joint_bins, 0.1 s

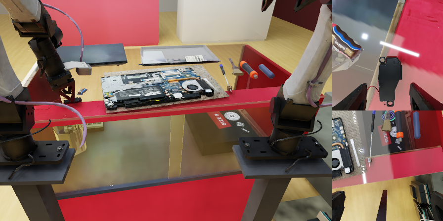R joints -13 75 90 -78 -6 -11, 277 -357 302, 47 -1 -88, -2 -100 0, 90. L joints 1 91 45 -38 12 62, 267 278 32, 12 -21 -97, -89 -47 -1, 43. Camera -414 3 417, 83 -5 -55, -5 -100 2

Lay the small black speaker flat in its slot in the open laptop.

128 128 128 128 128 128 255 128 130 127 130 128 128 123
